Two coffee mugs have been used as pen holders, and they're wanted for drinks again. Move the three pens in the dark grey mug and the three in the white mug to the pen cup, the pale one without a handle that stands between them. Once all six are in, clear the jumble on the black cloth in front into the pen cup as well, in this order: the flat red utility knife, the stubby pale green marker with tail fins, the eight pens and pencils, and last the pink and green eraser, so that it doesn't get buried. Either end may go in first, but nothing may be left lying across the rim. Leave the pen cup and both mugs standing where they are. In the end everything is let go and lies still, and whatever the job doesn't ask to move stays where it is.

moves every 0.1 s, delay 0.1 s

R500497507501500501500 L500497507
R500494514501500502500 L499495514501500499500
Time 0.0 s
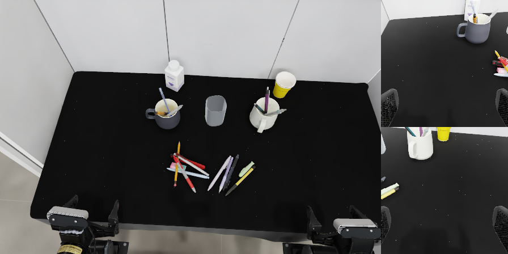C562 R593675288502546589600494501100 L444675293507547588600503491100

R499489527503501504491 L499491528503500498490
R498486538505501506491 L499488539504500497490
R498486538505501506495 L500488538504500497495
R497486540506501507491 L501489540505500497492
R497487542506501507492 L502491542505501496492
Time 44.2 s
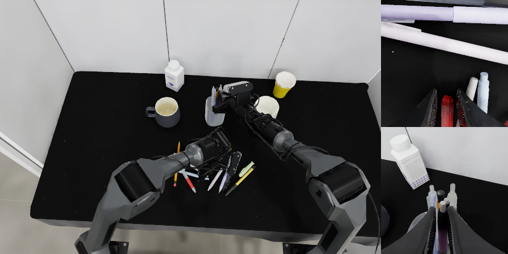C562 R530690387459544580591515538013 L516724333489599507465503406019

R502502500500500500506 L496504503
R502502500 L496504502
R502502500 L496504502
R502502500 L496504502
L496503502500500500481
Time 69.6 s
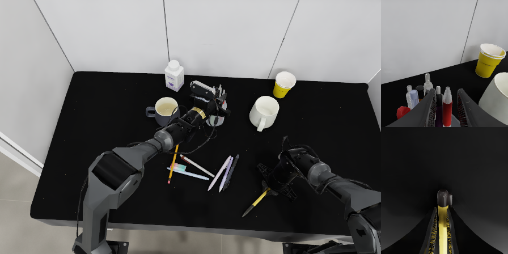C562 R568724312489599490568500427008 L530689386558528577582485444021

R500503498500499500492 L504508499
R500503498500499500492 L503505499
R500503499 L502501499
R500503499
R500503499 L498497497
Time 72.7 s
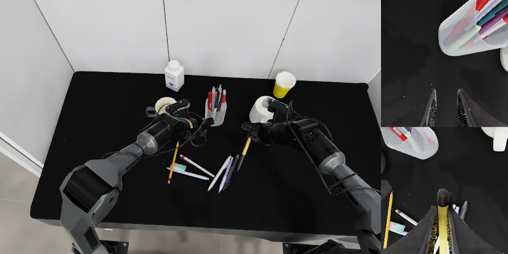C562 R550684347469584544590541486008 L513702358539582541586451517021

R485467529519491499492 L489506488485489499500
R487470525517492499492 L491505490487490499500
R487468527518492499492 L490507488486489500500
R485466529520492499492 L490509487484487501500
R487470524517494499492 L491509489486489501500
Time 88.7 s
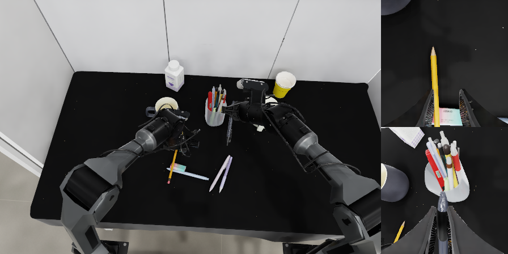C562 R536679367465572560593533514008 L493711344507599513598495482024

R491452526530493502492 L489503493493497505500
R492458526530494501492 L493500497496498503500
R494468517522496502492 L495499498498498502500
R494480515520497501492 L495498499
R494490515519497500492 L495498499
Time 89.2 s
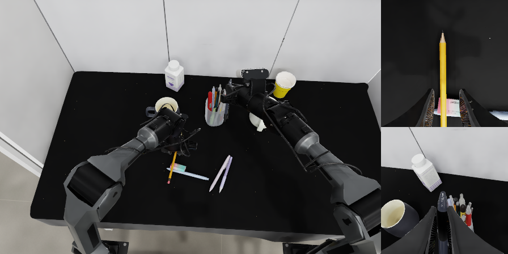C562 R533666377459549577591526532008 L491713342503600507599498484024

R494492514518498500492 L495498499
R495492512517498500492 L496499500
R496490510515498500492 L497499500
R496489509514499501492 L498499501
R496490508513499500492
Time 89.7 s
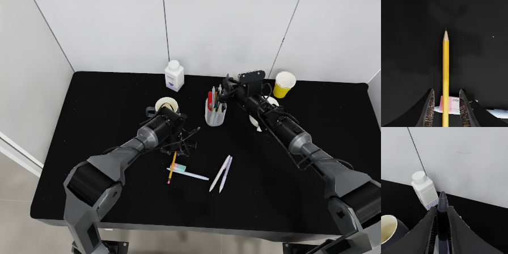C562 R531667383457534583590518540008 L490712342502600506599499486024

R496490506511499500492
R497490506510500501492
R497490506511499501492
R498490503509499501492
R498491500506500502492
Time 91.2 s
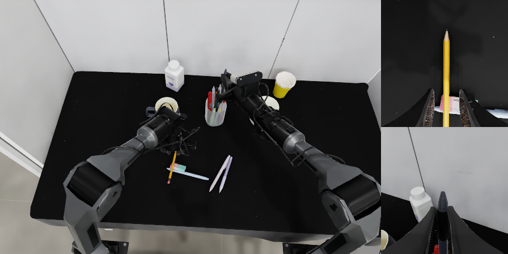C562 R530665387455521587589511543008 L490712342502600506599499486024

hold
hold
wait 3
R500507499499501500506 L500506500
R501514499 L500512501
R502528498498501500508 L500520501
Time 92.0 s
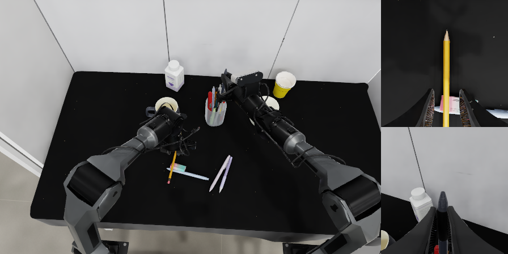C562 R530665386455520587590511543009 L490713342501600505599499486024

R502538497 L500527502
R501532499 L500521502
R502536499 L500518502
R502540499 L500516501
R501531499 L500512501
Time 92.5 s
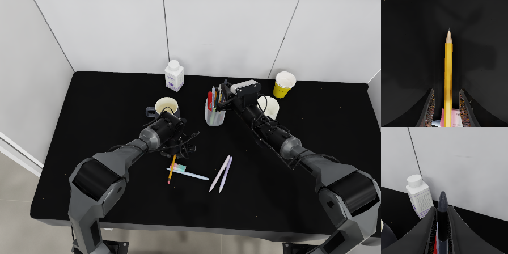C562 R531676384456521587590512543009 L490720342501600504599500486024

R501531500 L500509501
R502530501 L501507501
R502528502 L500506501
R502525502 L500505501
R502517502 L500504500501501499475
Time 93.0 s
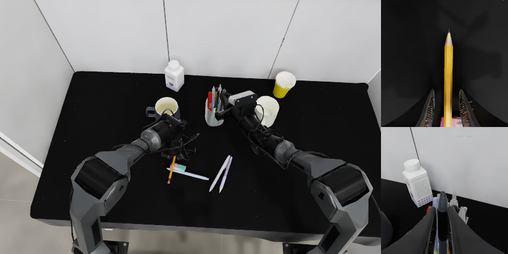C562 R531687383455521587589512543009 L490723342501600504599499486024

R502511502 L500503500501501499475
R502508502 L500503500501501500490
R503508502 L500502500501501500494
R503508502 L500502500501500499494
R502508502 L500502500501501500495
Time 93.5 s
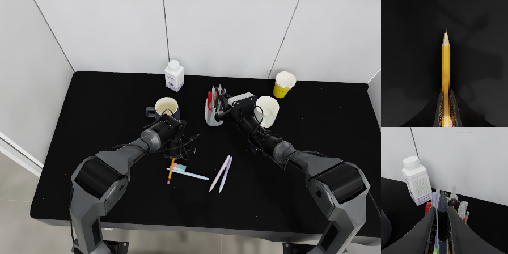C562 R531688384455520587589512543009 L490723342501600505599499486006

R502507502499501500514
R502505501499501500512
R501502501500501500506
hold
hold
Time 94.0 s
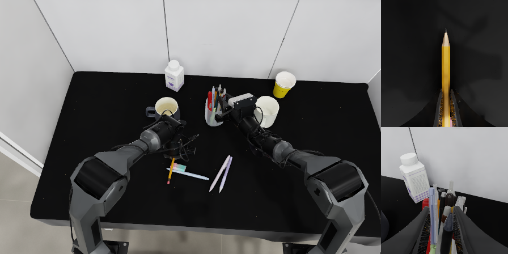C562 R531690384456521587590512543021 L490723342502600505599499486006

hold
hold
hold
R501498496 L500497500
R503496492 L500492500
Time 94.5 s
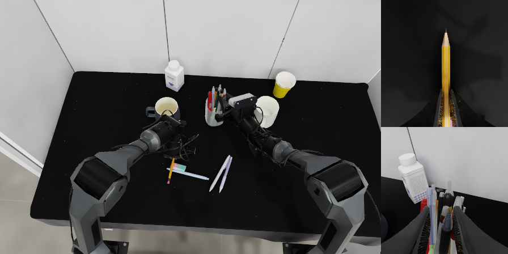C562 R532690384456521587590512542021 L490723342502600505599499486006

R506492484499499498500 L501481500501500499494
R509485477500499497500 L501471501502501499494
R506488474499497492500 L506461507506502496494
R503496474498495487500 L510457512510503493494
R499504475496493482500 L514457516515504491494
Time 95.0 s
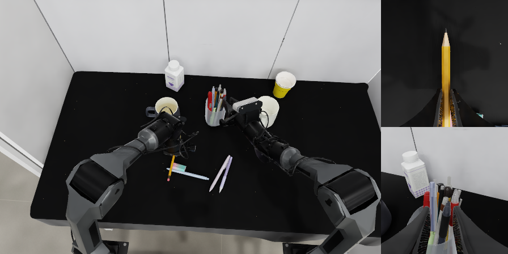C562 R535688377456524587590508543021 L491717344504599509599497485006

R496508475496491478500 L517458519518505489494
R495510475496490477500 L520458522520505488494
R494511475496489477500 L520459522521506488494
R495511475496489477500 L519460522521506488494
R495510475496488477500 L519459522521506488494
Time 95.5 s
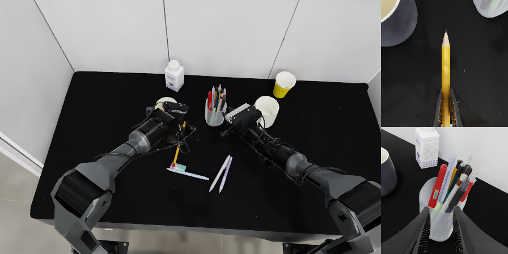C562 R534691368455541580582485554021 L497703352520593532596487477006

R495510475496487478500 L519458522522505488494
R495508475496486479500 L519458521522505488494
R494506476496486480500 L520458521522505488494
R493504477497485480500 L520457521522505488494
R493504477497485480500 L520456521523504488494
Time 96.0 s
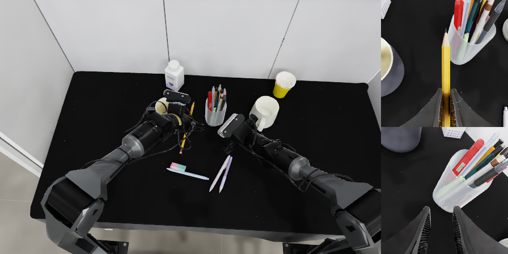C562 R532696359456559568563466570021 L504690362536576554592481465006

R495504478498485480500 L520455520523504488494
R497504478498486481500 L520455520523504488494
R497504478498485481500 L519454520523504489494
R497503479498485480500 L519455520523504489494
R497503479499484480500 L519458520523503489494
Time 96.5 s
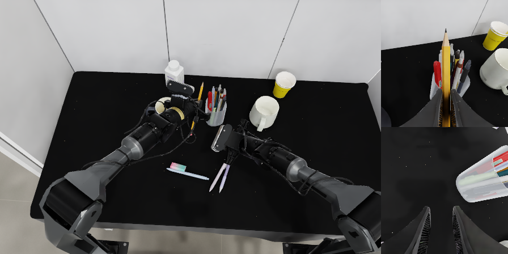C562 R530700350460573555536457583021 L511676371549550571587480454006

R497503479499484480500 L519467521523502490494
R498505479499484480500 L519474521522501489494
R498505480498483480500 L519482521522501489494
R499507480498483481500 L518488521522501488494
R499508480497482481500 L517491519521500489494
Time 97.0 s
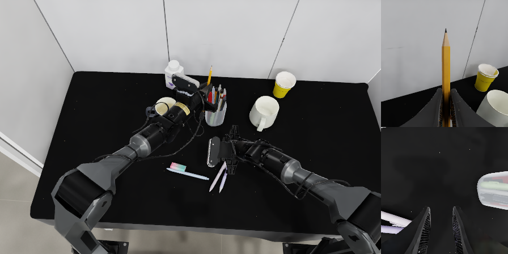C562 R528702342468583545504454589021 L519668380556519580583485446006

R499509480497482481500 L517491518521500490494
R499508480497481481500 L513490514517500492494
R499508480496481482500 L510487511514500493494
R500508480496481482500 L506485506509500495494
R500508480496481483500 L504485503505500496494
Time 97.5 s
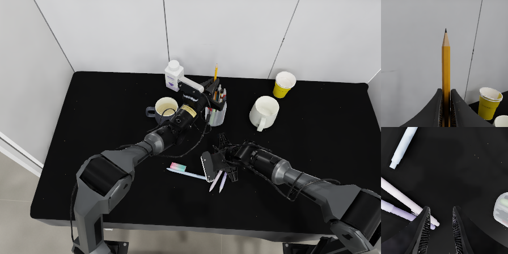C562 R526706334478591534470461587021 L524669386557496582581489443006

R500507480495481483500 L503487501503500497494
R500507480495481483500 L502489501502500498494
R500507480495481484500 L503489501
R500507479495480484500 L503490501
R500507480495481485500 L502492500
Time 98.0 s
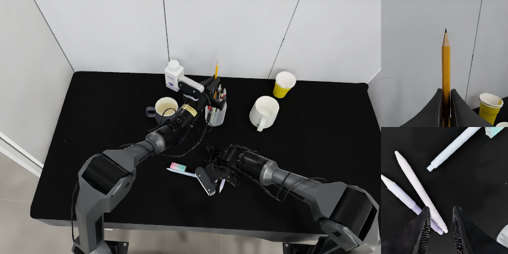C562 R524709326489596524440474576021 L524667387557493582581489442006

R500506482495482487500 L501496500
R502504486495487489500
R502503488496489490500
R502502489496491491500
R502502488496491492500
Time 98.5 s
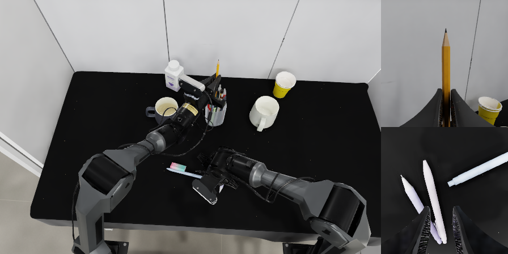C562 R523711321498598518422488561021 L525666387557491581581489442006

R502502489496491492500
R502501490497492493500
R502501490497493493500
R502500493498495495500
R503499495498498496500
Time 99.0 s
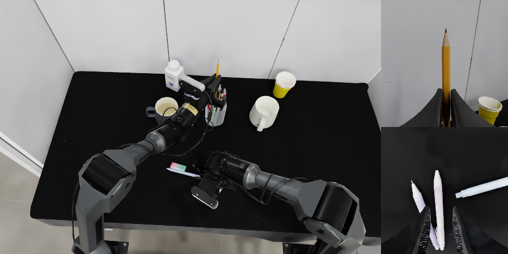C562 R523713318503599514415495552021 L525666387557491581581489442006

R503498497499499497500
R503498497499500497500
R503498497
R503499497
R503499497
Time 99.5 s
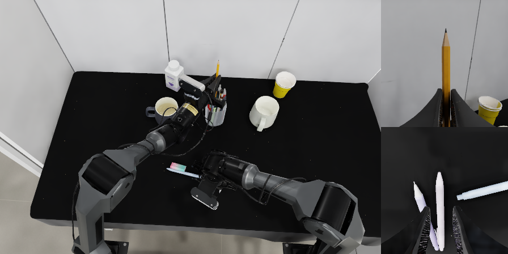C562 R523713317505599514414497551021 L525666387557492581581489442006

R502499498
hold
hold
hold
hold
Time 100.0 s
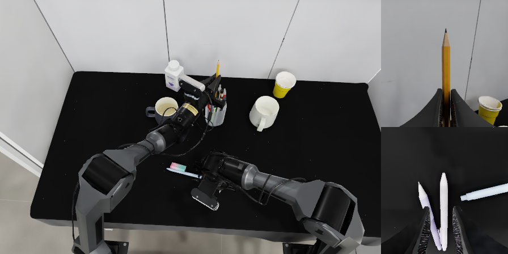C562 R523713317506599513414499551021 L525666387557492581581489442006

R500506502
R500512503
R500521503
R501528504
R500527504
R500523504
R501516504 L500507499500500500507
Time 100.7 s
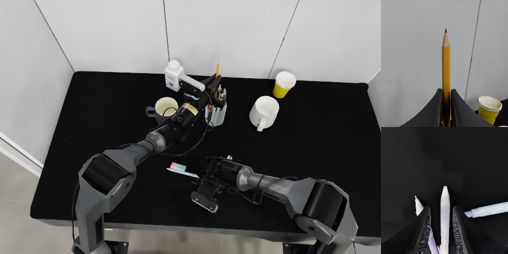C562 R523720316507599512413501550021 L525666387557492581581489442006

R501512504 L499514498
R502508504 L498528496500500500508
R502505503 L497541495
R502504503 L498535497
R502503503501501501479 L498538497
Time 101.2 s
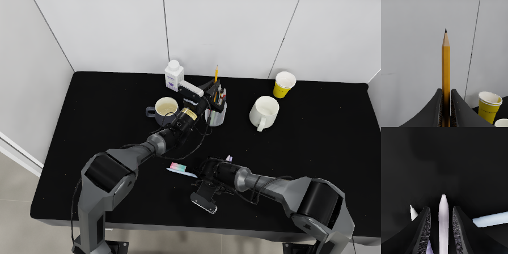C562 R523723316507599512413500550021 L524672385557491581581489442007

R502503503501501501479 L497540497
R502503503501501501492 L497542497
R502503503501500501492 L497542498
R502503503500500500492 L498533499
R502503502 L498525500
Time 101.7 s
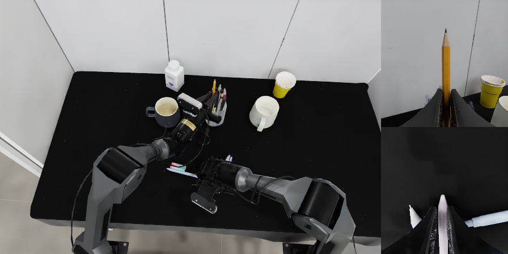C562 R523723317506599513414499550008 L524686384557492581581489442007

R502498501 L499516499
R502493500 L498512499
R502482501500501500492 L498513499499500501514
R501472502501502501492 L499513499499500501512
R501465506502506504492 L499512499499500501506
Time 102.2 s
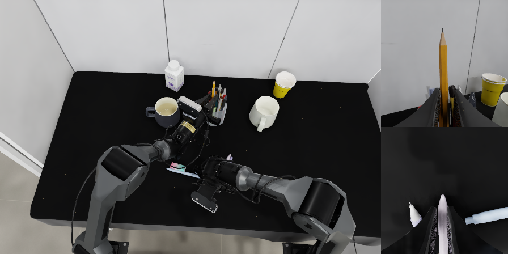C562 R524722318506599513414499551008 L524688385557490581581489442015

R500463510503510507492 L499511499
R500466514504516509492 L496507495
R499468516504519511492 L494502492
R499469517505521513492 L488499484499499502500
R499469518505521514492 L484493478499499503500
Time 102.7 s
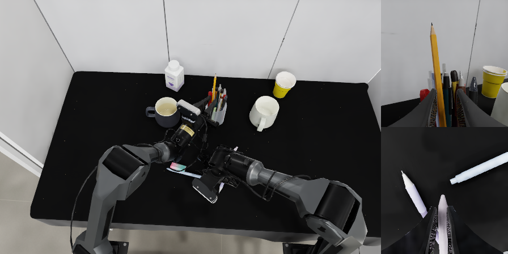C562 R525712323500598518424488564008 L522693383557493582581489442019

R497469519505521515492 L482493476497499508500
R495469520506521516492 L481496476496498513500
R494468521506521517492 L480503478493498518500
R494467521506520517492 L480508479490498521500
R495466521506520517492 L480511479489499523500
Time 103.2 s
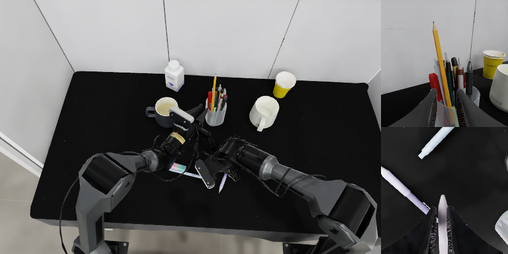C562 R526704331492596526449473582009 L514692373556506582583499444019

R495465521506520518492 L480512478488500523500
R495465522505520518492 L480513477488501523505
R495465522505519519492 L480513477488501523505
R496465522505519519492 L480513477488503522505
R495464522506519520492 L480513476487505522500
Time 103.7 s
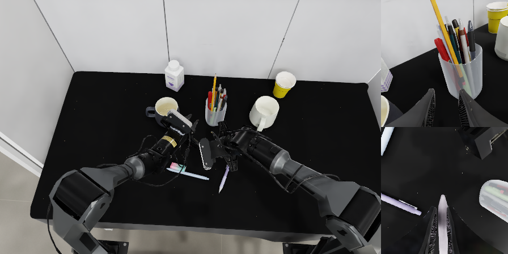C562 R527695340482592536480461590009 L506696364550535579580518442024

R495463522506519520492 L480513475486507520500
R495462522506518521492 L480513475486508520500
R496462523505518521492 L479513476486508519500
R496469516504512516492 L486508484491507514500
R495477508503506510492 L494501492495504507500
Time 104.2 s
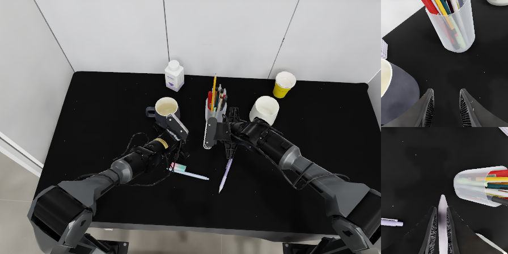C562 R527687349474584547513454588009 L497702355543562566568527431025

R494482502502502506492 L499496498499502502500
R494484500502500505492 L500494500
R495485500502500504492 L500494500
R495485500502500504492 L501494500
R496487500502500503492 L501496500
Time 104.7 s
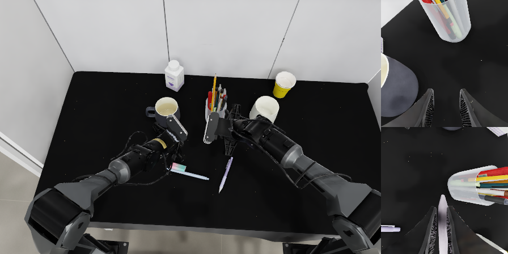C562 R527684351472582549518454587009 L496702354542565563564528429025

R497492499 L500498500
R498496499
hold
hold
hold
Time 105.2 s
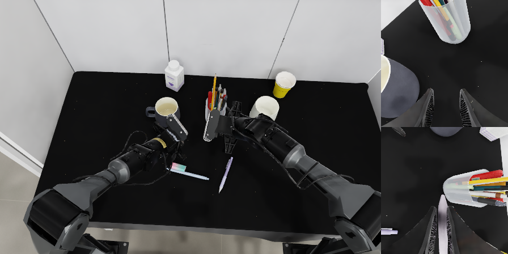C562 R526682351470581551519453586009 L496702354542565563564528429025

hold
hold
R500496504501504504492 L502501498499501502500
R501490510501508508492 L503502495497503505500
R501485515502511512492 L506505489494507509500
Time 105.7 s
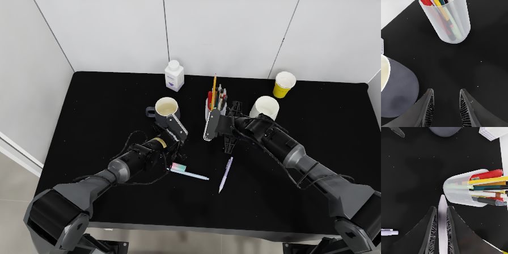C562 R526681351470580551522454586009 L496702354542566563564528428025

R501482518503512514492 L509508483492510513500
R502479522503513516492 L512510478491513517500
R502476523503514518492 L512512476491514519500
R502474525504515520492 L512514476490514521500
R502473526504515520492 L511516477490514521500
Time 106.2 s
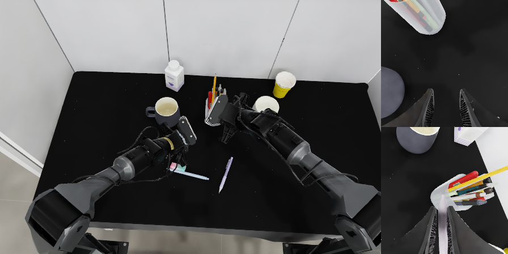C562 R526674358465572559545458578009 L500702347537578550547531417025

R503474526504515521492 L510517477489515521500
R503475527503514521492 L509516477490516520500
R503483527503513521492 L509516476490517520500
R502488527503513522492 L509516476490517520500
R501496528502512522492 L509515477490517520500
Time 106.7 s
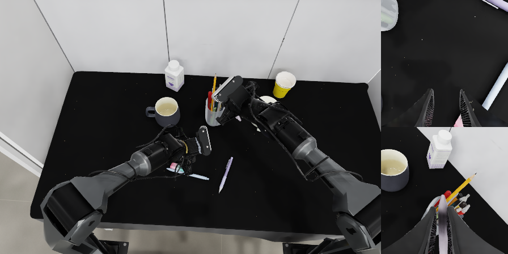C562 R527664368459557571571471564009 L505706338524592532521528406025

R502503528501511522492 L508515478490518520500
R503508527501510521492 L507514478490518519500
R503509524501509519492 L506514480491516517500
R502508519501507514492 L504512484493513514500
R502507516501505512492 L503511487494511512500
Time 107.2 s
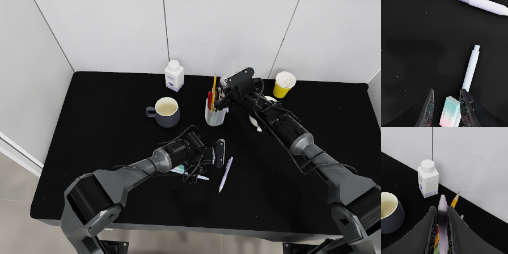C562 R527662378455542579585494552009 L509709330508598517494517402025

R502507515501504509492 L502509489495509510500
R503507514501504507492 L501509490496509509500
R503508513500504507492 L501509490496508509500
R503508510500503506492 L500508492497507508500
R503508510501503505492 L500508492497507508500
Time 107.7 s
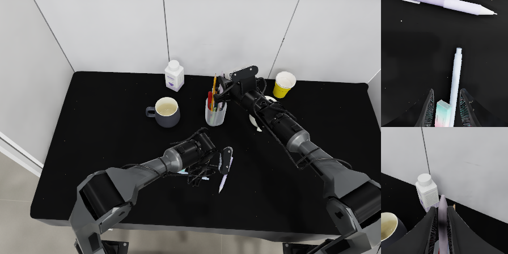C562 R528662382455534582589506546009 L511711326500599511482511402025

R503508511501503505492 L500508492496507508500
R502509509501502503492 L500507494497506507500
R502509506 L499506496498504505500
R502508503 L498506497499502504500
R502508502 L498506498499502503500
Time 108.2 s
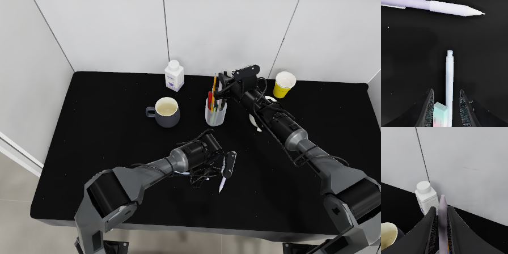C562 R528662385454530584589511544009 L512712325496600508476507403025

R502509502 L498506498499501503500
R502507502 L498506498500501503500
R501505502 L498505499
R501502501 L498503499
L498502499
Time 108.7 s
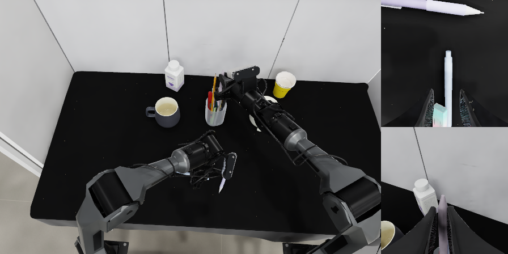C562 R528664385455531584589511544009 L512713325494599508475506403025

L498502499
L498501499
hold
hold
hold
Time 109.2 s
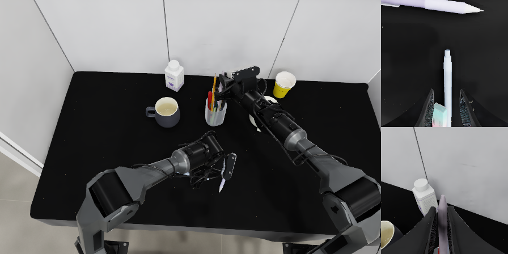C562 R528664385455531584589510544009 L511713324493599508475506403025

hold
R500507500500500500505 L502506500499500501500
R500513500 L505512500498500502500
R500526498500500500508 L506520499497500503500
R500536497 L508524500498499503500
R501542496 L507521501
R501543496 L507518502
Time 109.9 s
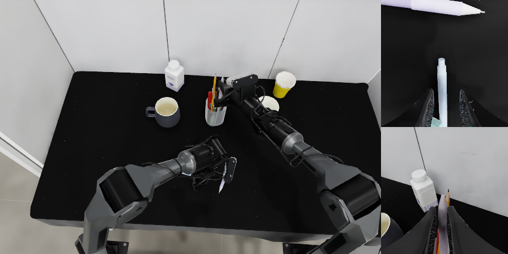C562 R529674384455531584589511544009 L511720323487599504475501403025

R500537497 L506512504
R499531499 L505508504
R499522500 L505505503
R499516500 L504503503
R499508500 L504503503500500498474
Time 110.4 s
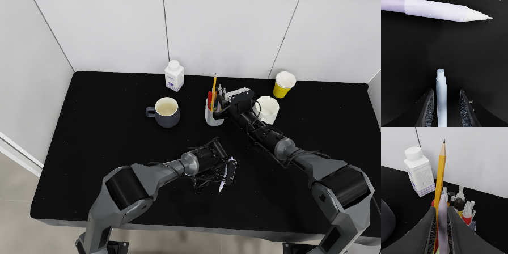C562 R529688383455531584589511544009 L512724323487599504476501403025

R499504500 L504503503500500498474
L503502502500500499489
L503503502500500499492
L503502502500500499492
L503502502500501499492
R499501500500500500514 L502502502
